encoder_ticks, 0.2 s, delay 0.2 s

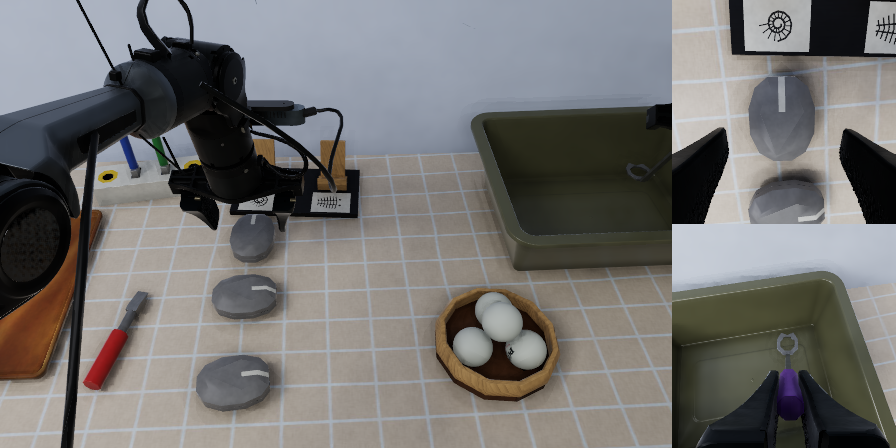R joints -6 107 -75 -4 22 6, 491 -348 158, 65 -9 -76, -13 -99 1, 15. L joints -17 132 -111 -1 62 -14, 482 139 56, 18 -3 -98, -7 -100 2, 76. Camera 10 27 525, 70 1 -71, -1 -100 -2
1979,3260,1198,2004,2303,2114,15,1860,3552,789,2041,2749,1886,76

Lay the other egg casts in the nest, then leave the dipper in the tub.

1967,3364,1160,1952,2276,2188,11,1860,3552,789,2041,2749,1886,77
